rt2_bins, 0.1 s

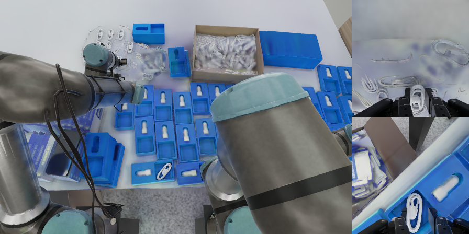R 217 -509 45, 1 2 -100, 69 73 2, 37. L 703 229 49, 57 4 -82, -7 100 0, 27. Camera 24 -38 849, 44 -2 -90, -1 -100 1

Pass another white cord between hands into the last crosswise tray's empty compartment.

0 136 138 142 135 119 146 149 125 124 139 112 137 136 254
